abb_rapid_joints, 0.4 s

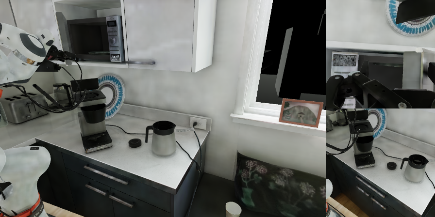R joints 37 -51 -12 -138 -55 145 49, 467 120 560, 92 4 -38, -5 100 -1, 87. Camera -294 -694 649, 87 33 -35, 35 -94 -2
MoveAbsJ [36.9,-51.2,-12.2,-137.7,-54.8,145.1,48.5], vmax, fine, tool0;
g_MoveTo 87.0;

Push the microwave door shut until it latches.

MoveAbsJ [29.3,-39.0,-13.7,-130.7,-60.2,148.9,56.5], vmax, fine, tool0;
